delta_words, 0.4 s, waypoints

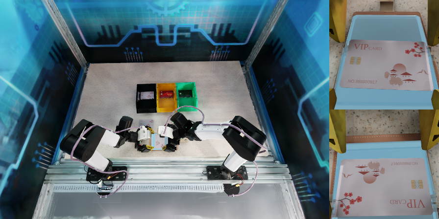R -12 915 339, -67 74 0, 1 0 100, 91. L -80 922 339, 88 48 2, 3 0 -100, 80. Camera 942, -1 86 50, 100 1 0

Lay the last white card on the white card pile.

R right 1 down 8 near 2 tipnear 1 tipright 1 close 1 L left 1 down 2 near 1 tipaway 0 open 1
